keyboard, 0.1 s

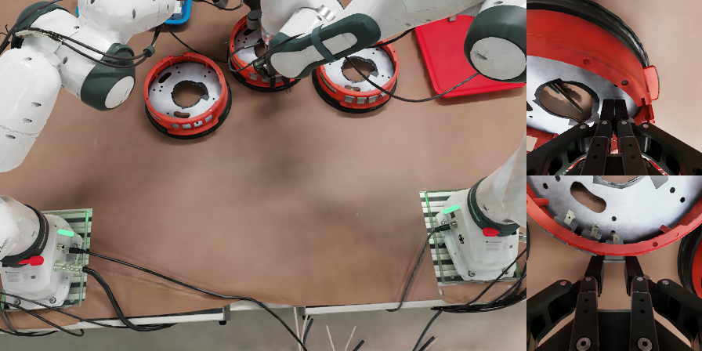R 38 1019 638, 0 100 0, 97 0 25, 24. L 27 1038 821, 39 92 -8, 26 -3 96, 0. Camera 1085, 0 94 34, 100 0 0

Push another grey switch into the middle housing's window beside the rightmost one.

R> x24 L> x1
